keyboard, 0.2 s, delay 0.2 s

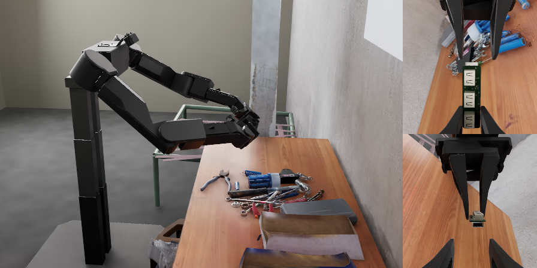R 205 659 1805, 31 24 92, 71 -71 -5, 30. L 228 671 1870, 24 28 -93, -71 71 3, 16. Camera 794, 0 34 94, 100 0 0

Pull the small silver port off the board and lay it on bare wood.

R> d2 r2 w6 L> x16
